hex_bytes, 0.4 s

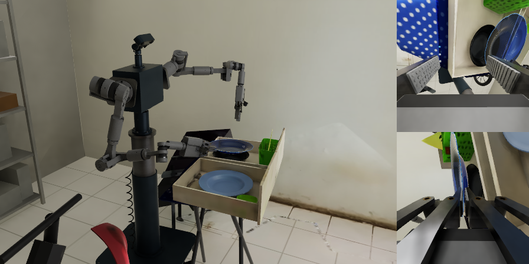R 79 726 1733, 76 31 57, -25 95 -19, 3. L 233 668 2045, -11 90 -42, -20 -44 -88, 79. Camera 866, 0 34 94, 100 0 0

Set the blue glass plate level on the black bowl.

6FD7E89337BE8057EAFFF80080080080080080000D
